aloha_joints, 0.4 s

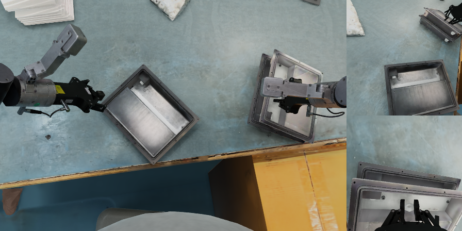R joints 69 63 -77 -86 10 15 57, 506 -277 67, 31 31 -90, 95 0 32, 17. L joints 68 108 -52 -111 -86 31 -18, 419 181 130, 33 -59 -73, -75 -64 17, 0. Camera 145 19 855, 32 -2 -95, 11 -99 6
[1.182, 1.891, -0.914, -1.938, -1.504, 0.535, -0.322, 0.00, 1.209, 1.103, -1.345, -1.509, 0.182, 0.261, 1.002, 0.24]

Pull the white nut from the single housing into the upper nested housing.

[1.182, 1.891, -0.914, -1.937, -1.504, 0.535, -0.322, 0.00, 1.203, 1.099, -1.350, -1.507, 0.177, 0.261, 0.998, 0.00]
